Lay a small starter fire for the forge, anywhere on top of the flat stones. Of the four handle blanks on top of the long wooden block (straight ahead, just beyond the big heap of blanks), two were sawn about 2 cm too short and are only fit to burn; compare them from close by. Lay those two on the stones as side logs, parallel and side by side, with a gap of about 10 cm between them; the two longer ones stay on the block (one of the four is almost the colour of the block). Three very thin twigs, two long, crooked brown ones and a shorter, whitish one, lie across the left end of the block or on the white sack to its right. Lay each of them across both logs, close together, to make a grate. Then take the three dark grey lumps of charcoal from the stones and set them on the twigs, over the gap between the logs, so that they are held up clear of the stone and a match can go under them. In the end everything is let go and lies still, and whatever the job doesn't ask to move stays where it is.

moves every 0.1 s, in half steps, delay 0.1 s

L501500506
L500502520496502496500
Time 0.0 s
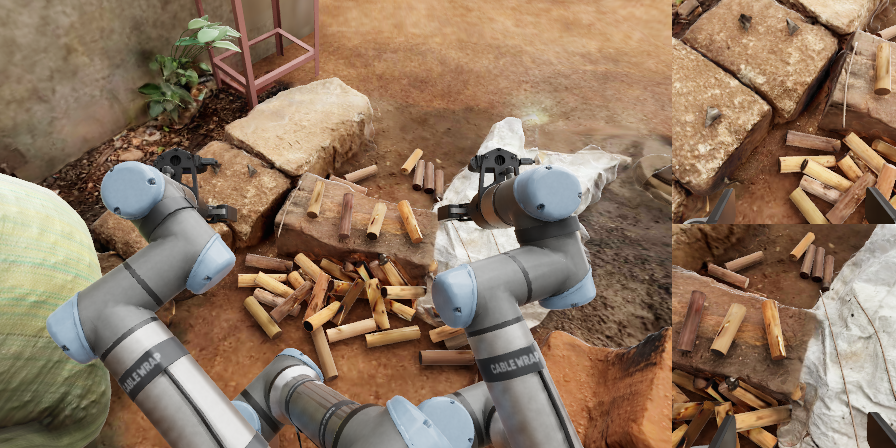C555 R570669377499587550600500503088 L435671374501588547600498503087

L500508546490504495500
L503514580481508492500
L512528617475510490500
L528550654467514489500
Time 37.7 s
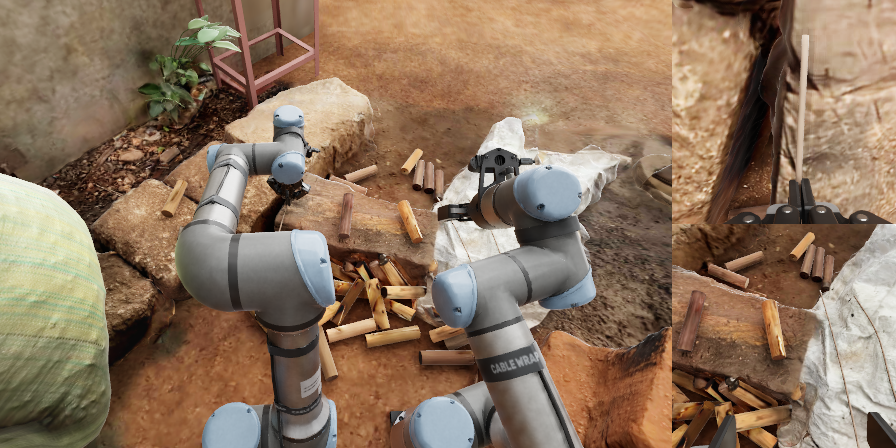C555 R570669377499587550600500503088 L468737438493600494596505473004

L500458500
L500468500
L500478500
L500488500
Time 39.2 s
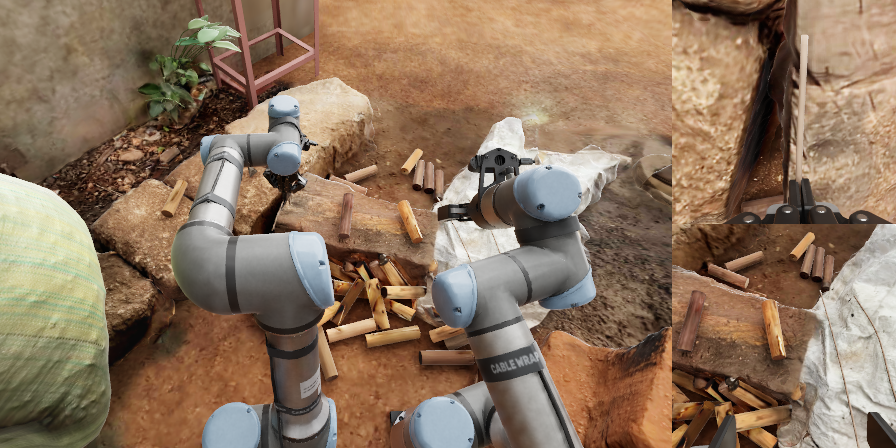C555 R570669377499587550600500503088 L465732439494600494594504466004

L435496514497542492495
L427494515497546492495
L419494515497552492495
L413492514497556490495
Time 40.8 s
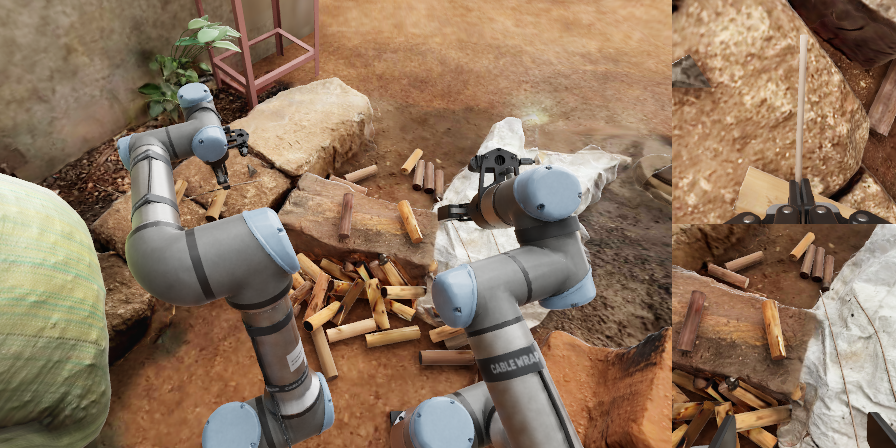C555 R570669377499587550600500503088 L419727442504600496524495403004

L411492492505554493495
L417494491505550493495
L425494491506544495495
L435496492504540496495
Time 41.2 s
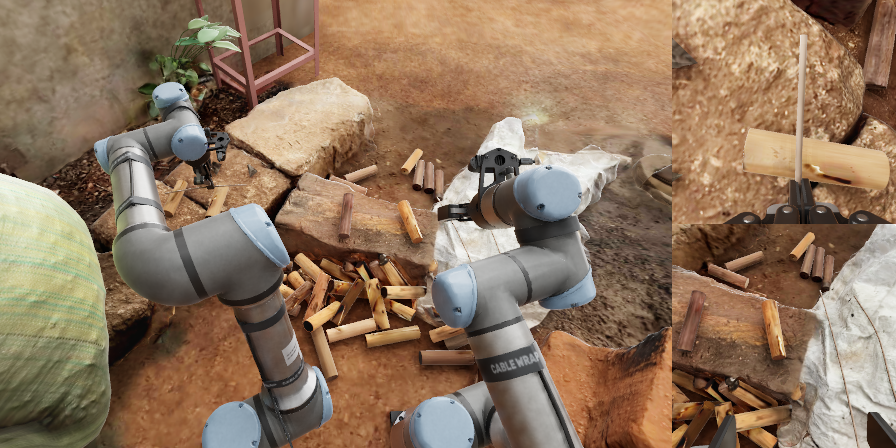C555 R570669377499587550600500503088 L409726441507600498502498400004

L445496491504532496495
L455498494504526496495
L467500495502518498495
L480500498502512498495
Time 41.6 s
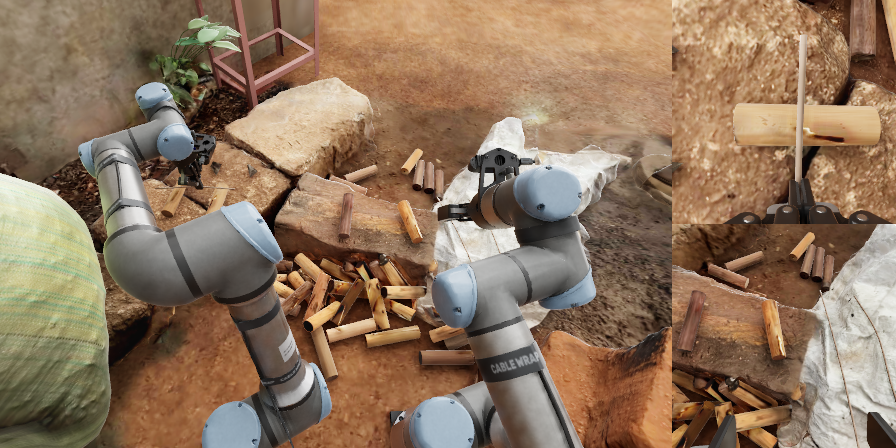C555 R570669377499587550600500503088 L402725440508600499488499401004

L488502499500508500495
L494502499
L498502500
L498504500
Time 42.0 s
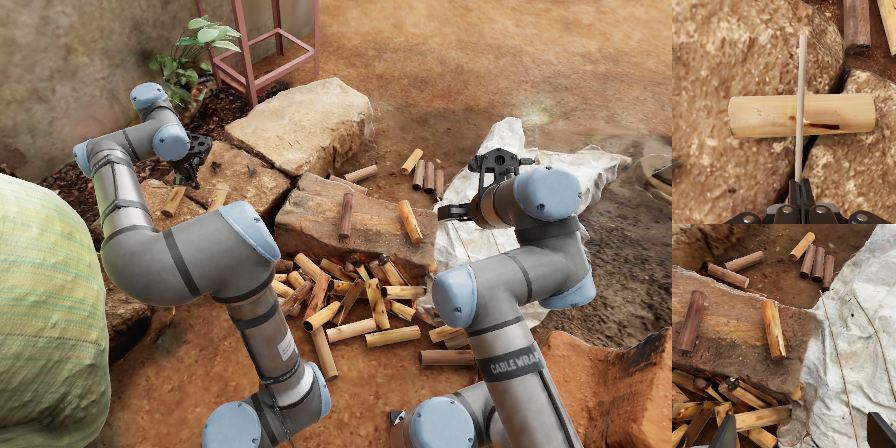C555 R570669377499587550600500503088 L401725440508600499485500401004

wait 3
L500514498
L500526498
L500530498
L502538496
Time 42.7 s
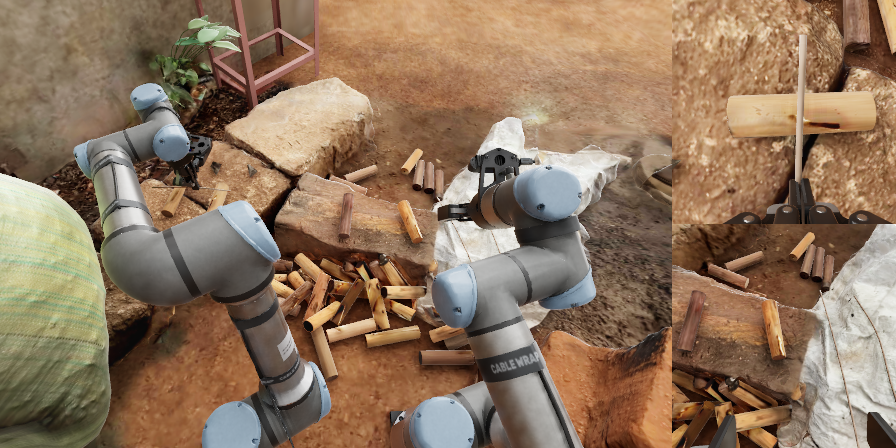C555 R570669377499587550600500503088 L401726440508600499485500401004

L502538498
L500538498
L500536498500502500495
L500532498
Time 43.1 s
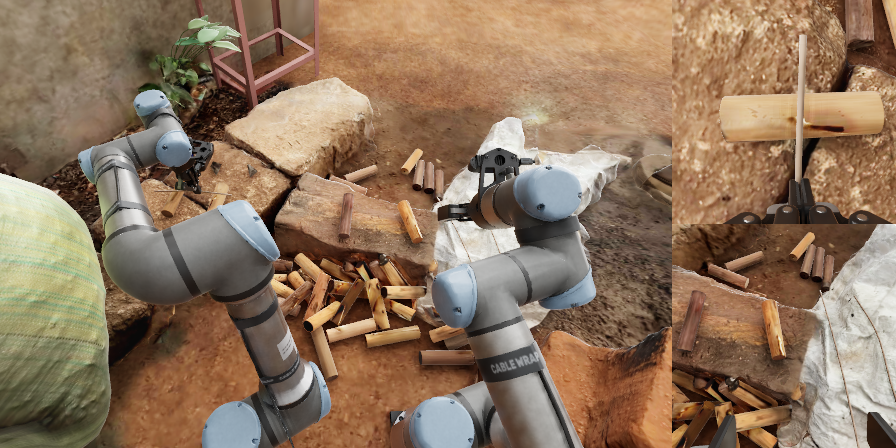C555 R570669377499587550600500503088 L401730440508600498485500401004

L500528498
L500520498
L500514498
L500508498500500498514
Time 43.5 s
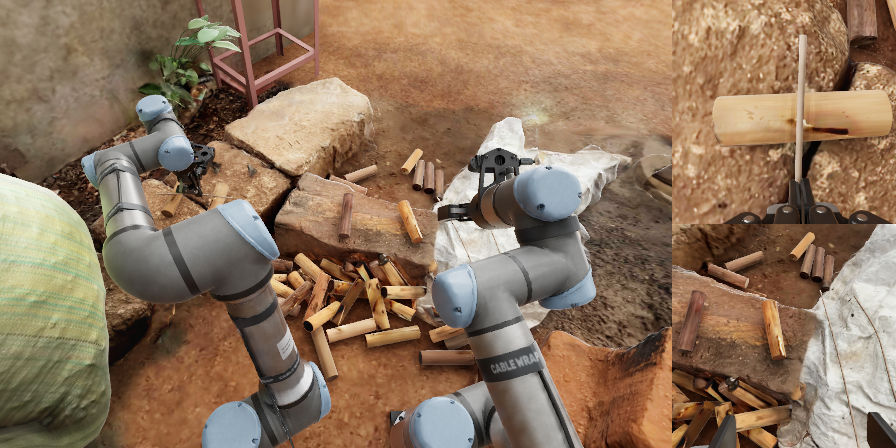C555 R570669377499587550600500503088 L401733439508600499484500401004

L500506498500500498506
L500504500500500498506
L502502500500500500506
hold
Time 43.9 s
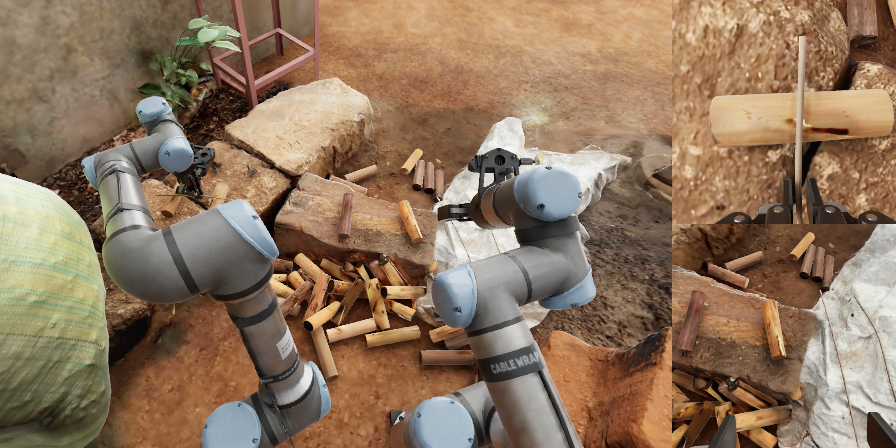C555 R570669377499587550600500503088 L401734439508600499484500401012

hold
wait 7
L498486500
L498474500
L498464500
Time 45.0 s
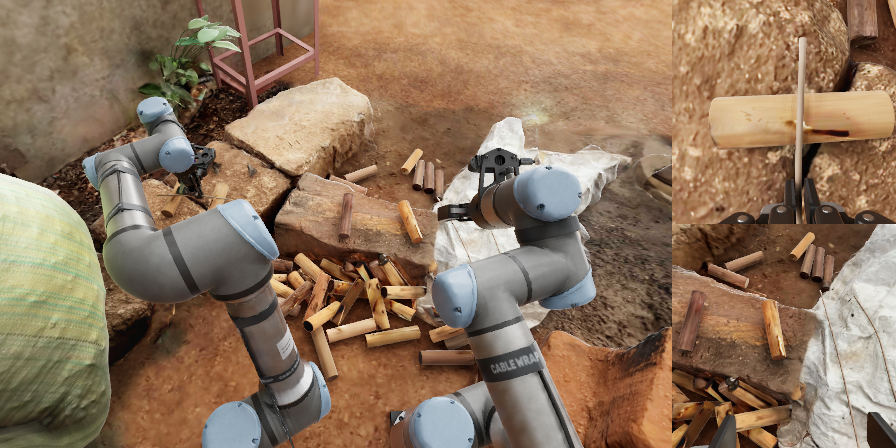C555 R570669377499587550600500503088 L401734439508600498484500401010

L498456500500500500536
L498454500500500500536
L498462500500500500536
L498474500500500500536
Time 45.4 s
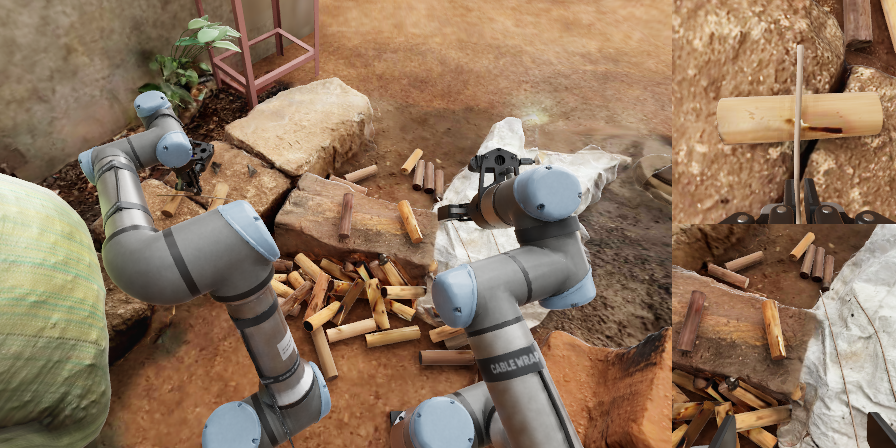C555 R570669377499587550600500503088 L401729439508600498484500401024

L498484502500500500523
L498490502500500500508
L498494502
hold
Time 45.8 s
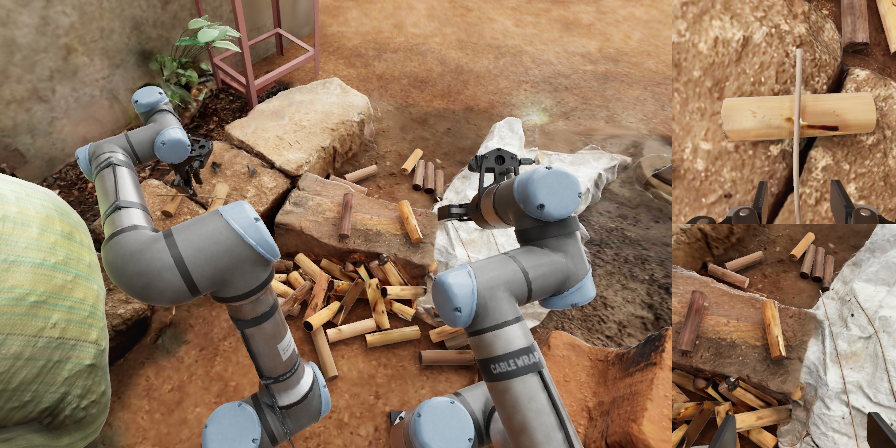C555 R570669377499587550600500503088 L401727439508600498484500401046

hold
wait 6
L504492498
L515462493506500499500
L533418487512502501500
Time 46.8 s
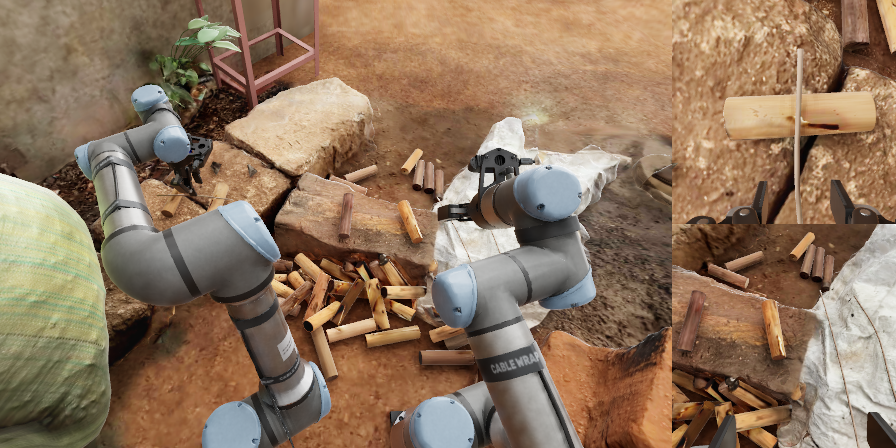C555 R570669377499587550600500503088 L401726439508600498484500401046

L558360475522502504500
L585306458531504505500
L613260438539506507500
L596304445533506505500
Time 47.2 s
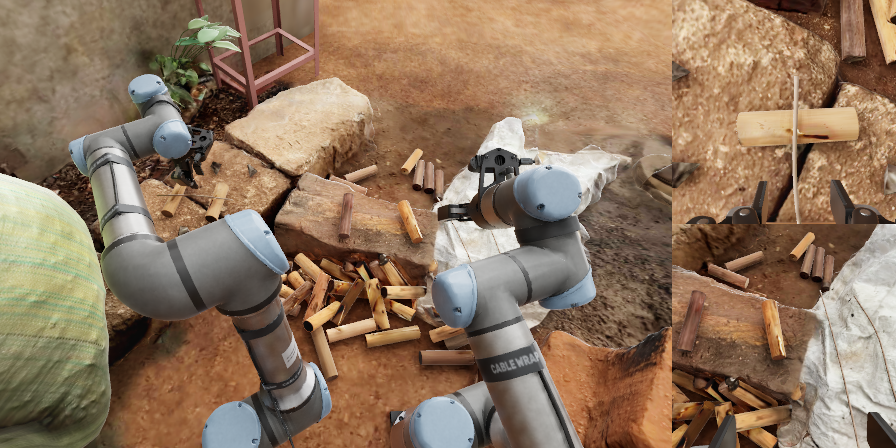C555 R570669377499587550600500503088 L408708436506599508483509402046

L616282423539508507500
L636264400543510506500
L613310414535508505500
L636290385541510506500
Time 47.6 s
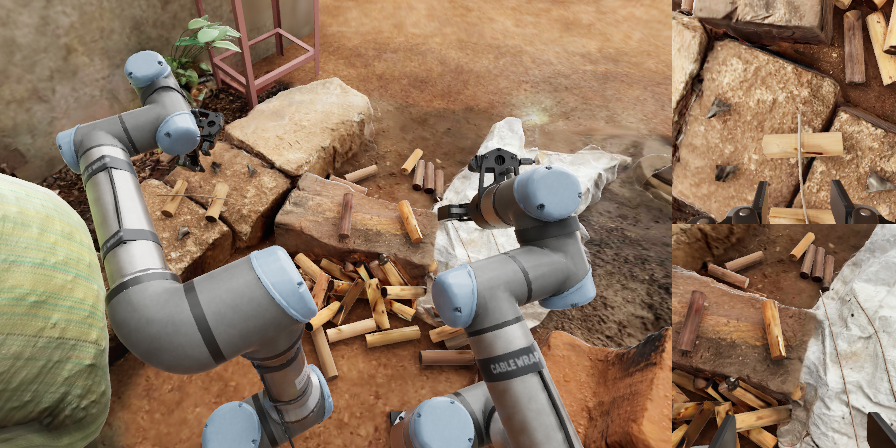C555 R570669377499587550600500503088 L422681427504597524479524405046

L602348411531508505500
L628326378537510505500
L651310346543512506500
L627346370537510505500
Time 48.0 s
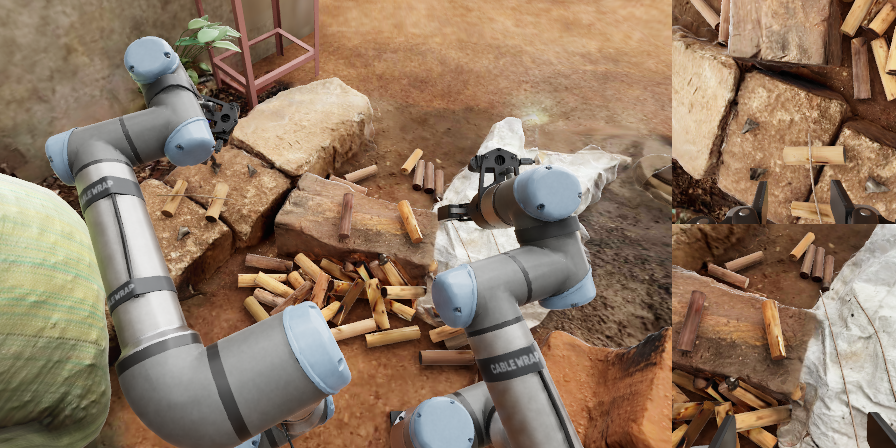C555 R570669377499587550600500503088 L436660414503593538475537411046

L646338340541512504500
L657346321545514506500
L628382354535512505500
L636386335539512505500
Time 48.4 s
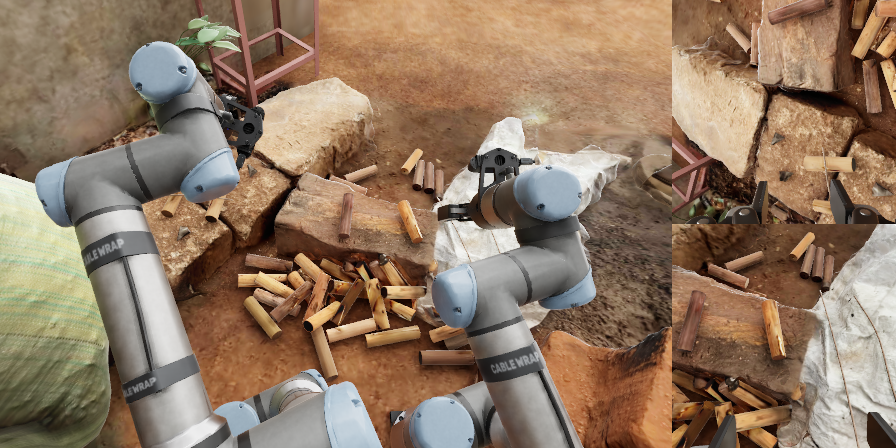C555 R570669377499587550600500503088 L454640395503585553470552420046

L635398329539514505500
L639406321539514505500
L631420326537514505500
L611438348532512503500
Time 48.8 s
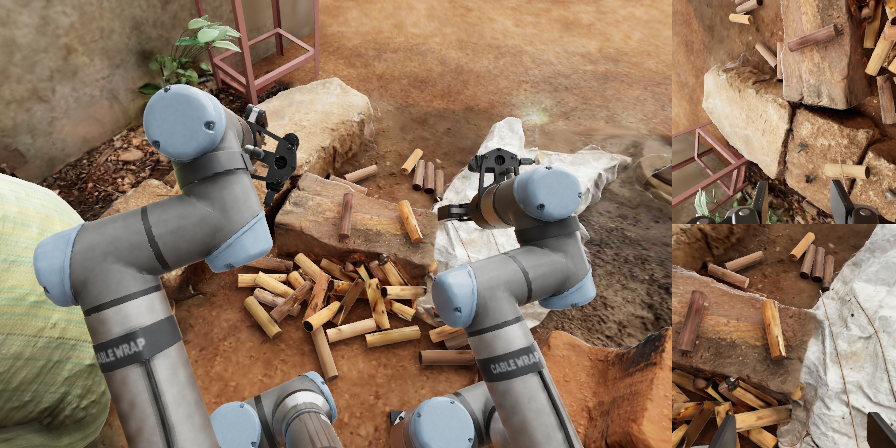C555 R570669377499587550600500503088 L469628375505575566464563431046

L584458384524510504500
L555476423516506503500
L532488455510504501500
L518494476
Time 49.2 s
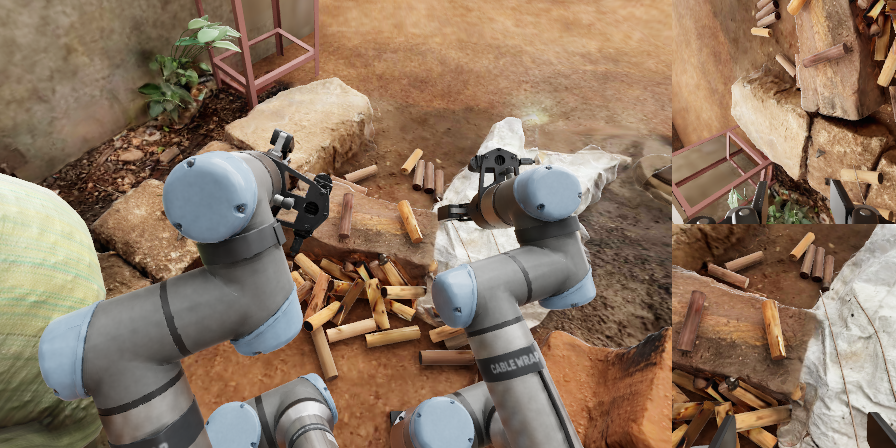C555 R570669377499587550600500503088 L479623362506569572461568438046

L509498489
L503498494
hold
R501504506498500500500
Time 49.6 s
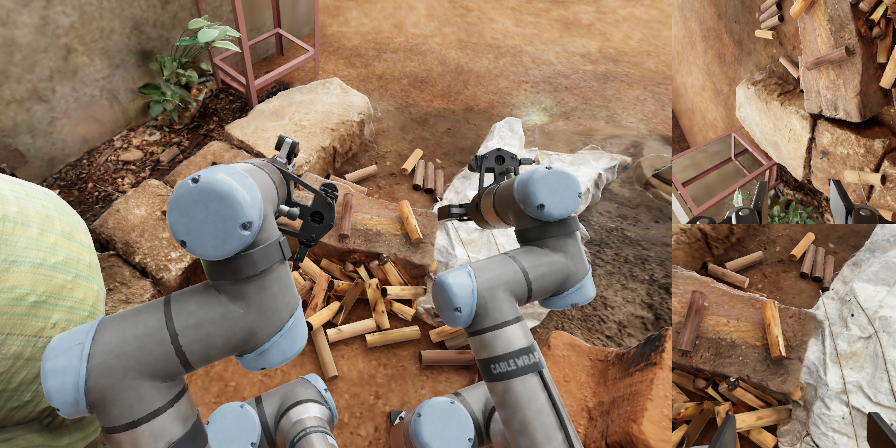C555 R570669377499587550600500503088 L480622361507568573461569439046

R502516520492500497500
R506536542481500494500
R512560567469498491500
R522590592457498490500
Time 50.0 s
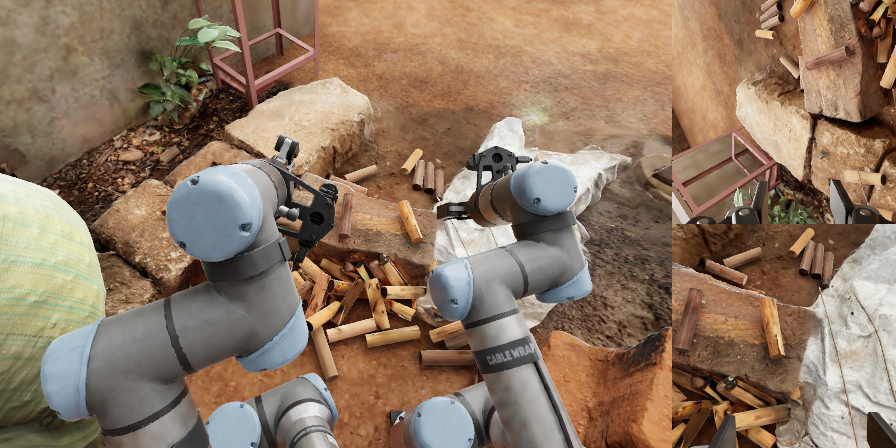C555 R571671380500589546600498503088 L480622361507568573461569439046

R534622611445498491500
R549654626437498494500
R566684631432498498500
R584712627428498504500
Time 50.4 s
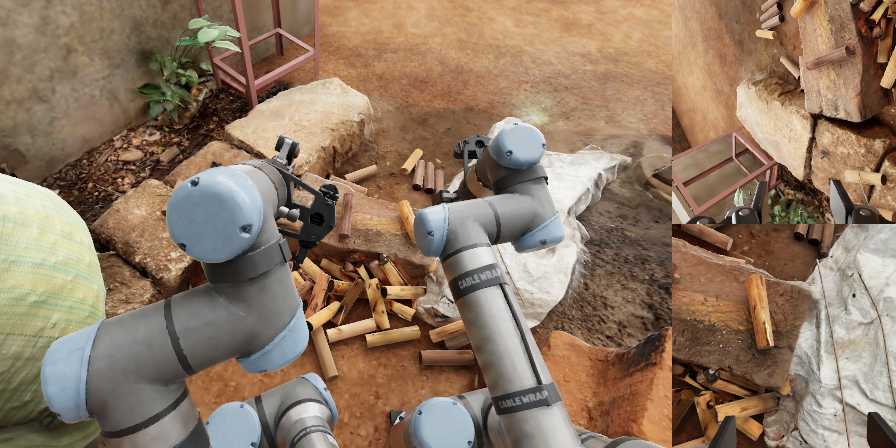C555 R575686393504597524600495505088 L480622361507568573461569440046

R569670594444498505500
R578682583445500511500
R582690569447500513500
R590704560447502517500
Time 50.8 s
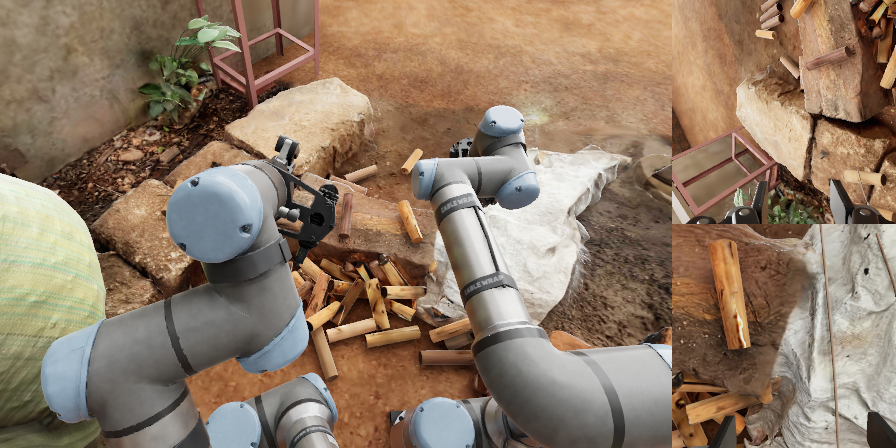C555 R584709406501600499600499506088 L480622361507568573461569440046

R591704548449502519500
R581682533455504518500
R562642521467504515500
R541594510479502510500
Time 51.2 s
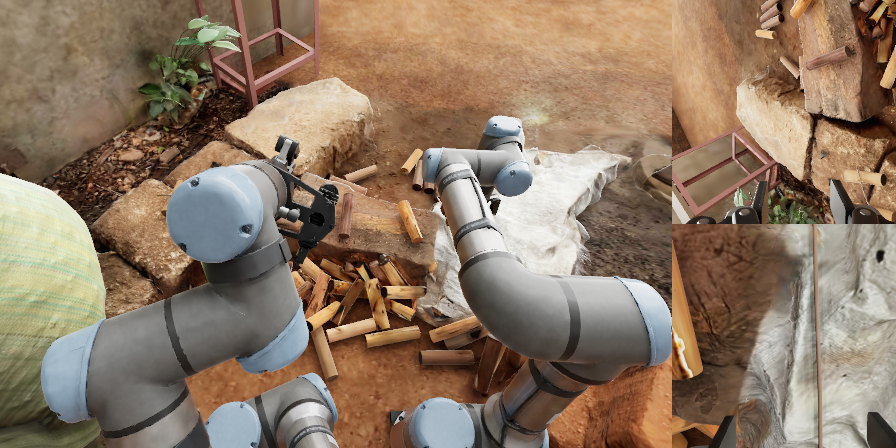C555 R594732411494598479600507505088 L480622361507568573461569440046

R525556506488502505500
R512528503494500503500
R506514501
R502506502
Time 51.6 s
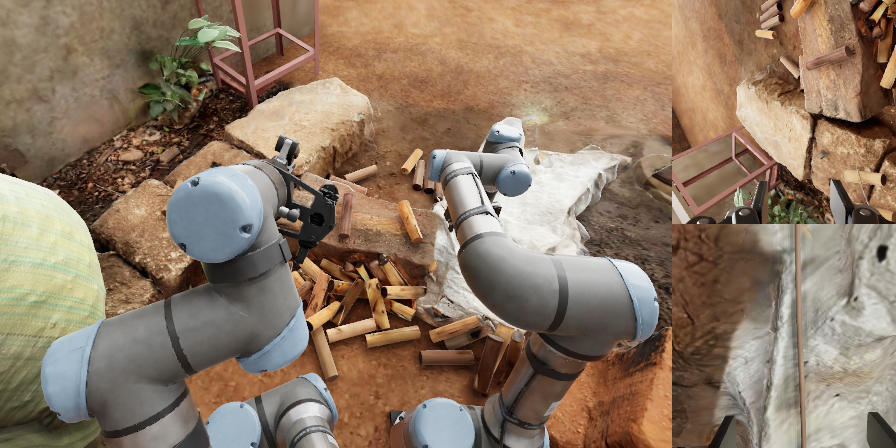C555 R597738412492596474599509504088 L480622361507568573461569440046

hold
hold
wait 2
R500506502500500500460
R500512504500500500460
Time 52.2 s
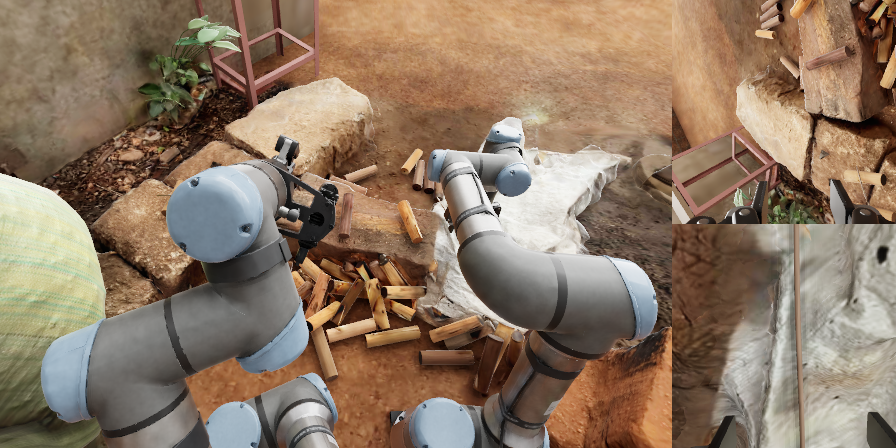C555 R597739412492596474599510504088 L480622361507568573461569440046

R499514506500500500460
R499518506
R498518504500498500460
R498520502500498500460
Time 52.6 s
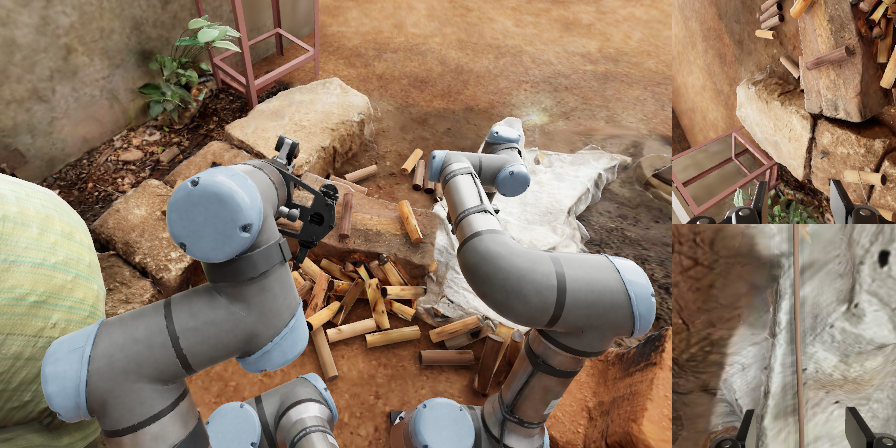C555 R597740413492596474599510504049 L480622361507568573461569440046

R498518502500498500467
R498518502500498500469
R498516502500500500474
R498514502500500500486
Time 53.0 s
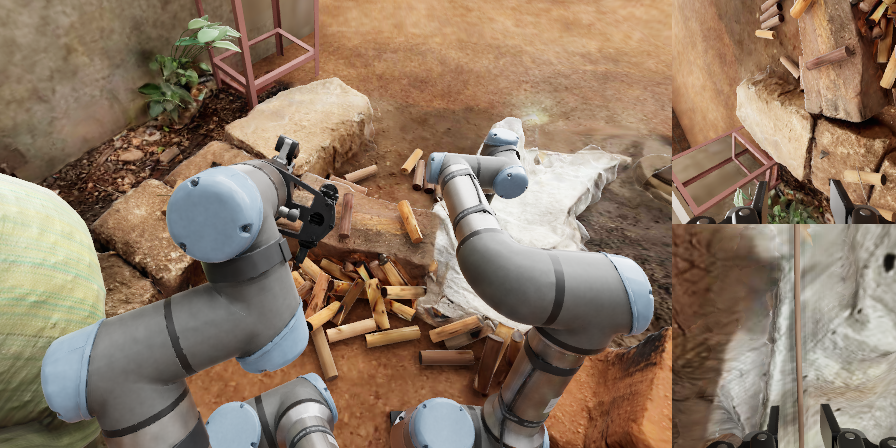C555 R597742413492596474599510504020 L480622361507568573461569440046

R498512502
R498512502
R498510500
R498510500
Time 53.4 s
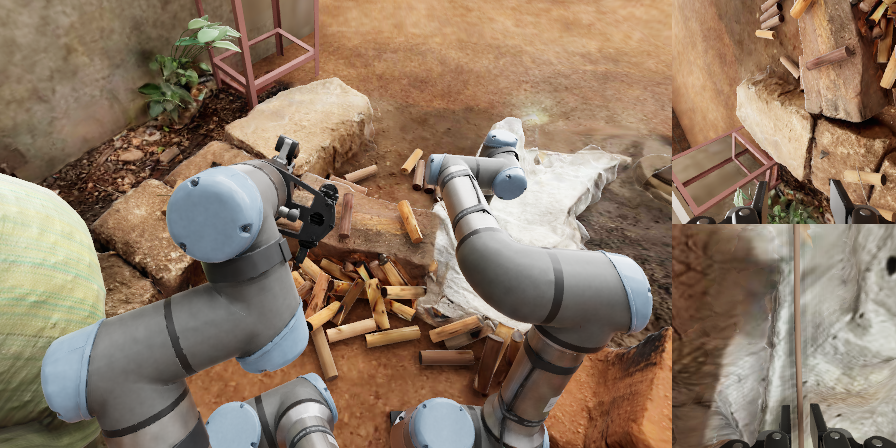C555 R597744413492596474599510504017 L480622361507568573461569440046

R498510500
R498508500
R498508500
R498510500
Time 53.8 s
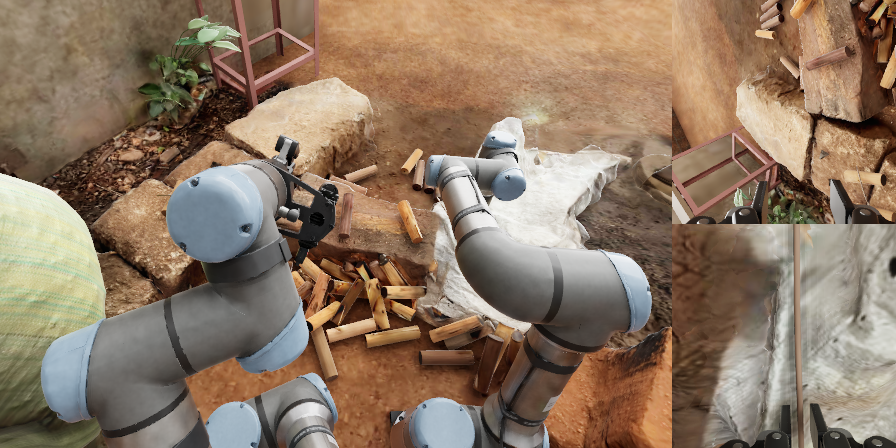C555 R597744413492596474599510504017 L480622361507568573461569440046

R498510500
R498510500
R498510500
R500510500
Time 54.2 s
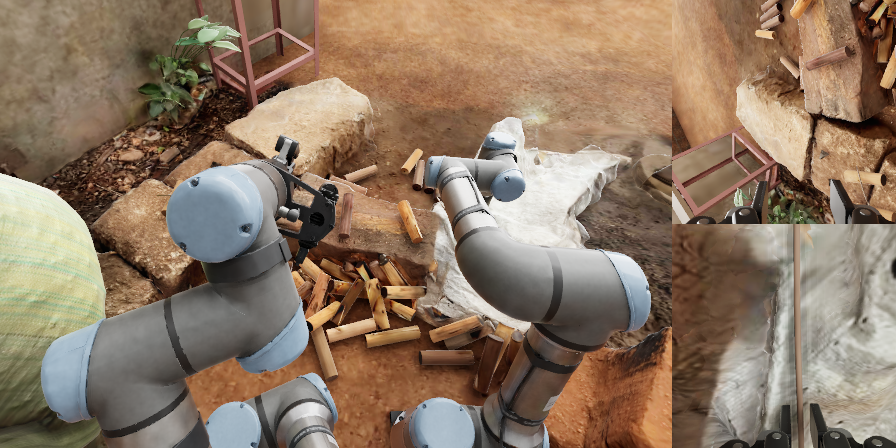C555 R597745414492596474599510504017 L480622361507568573461569440046

R500510498
R500508498
R500508498
R498508498
R498508498
R498508498
R500508498
R500508498
R500508498
R500508498
R498508498
R498508498
R498508498
R500508498500500500484
R500508498500500500484
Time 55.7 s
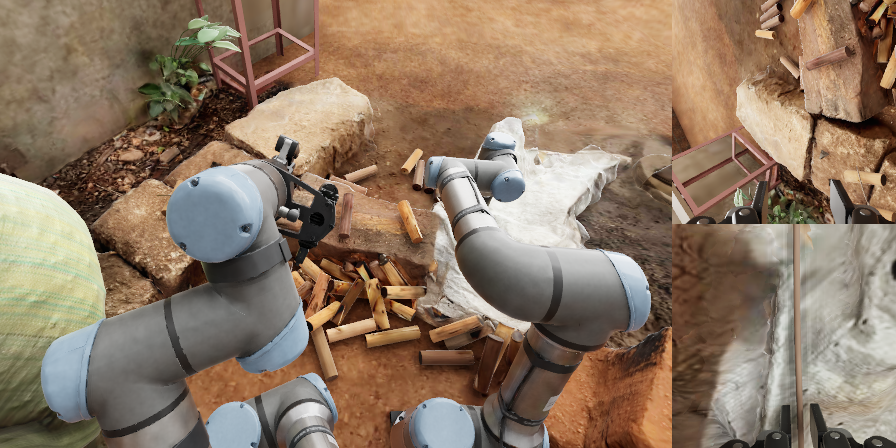C555 R597745414492596474599510504017 L480622361507568573461569440046

R500508498500500500484
R498508498
R500502498500500500492
hold
